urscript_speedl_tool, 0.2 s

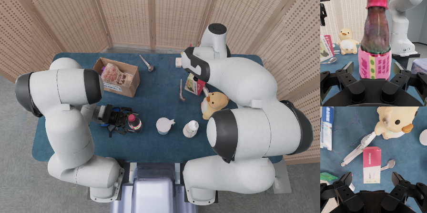R 218 877 514, 0 100 0, -48 0 -88, 85. L -122 966 261, 97 11 -20, -20 0 -98, 85. Camera 1081, 1 94 35, 100 -1 0

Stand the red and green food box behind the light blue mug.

speedl(in_tool([0.000, 0.000, 0.000, 0.00, 0.00, 0.00]), a=5) # right
rq_move(6) # right
speedl(in_tool([0.004, 0.001, -0.010, 0.01, -0.01, 0.01]), a=5) # left
rq_move(1) # left
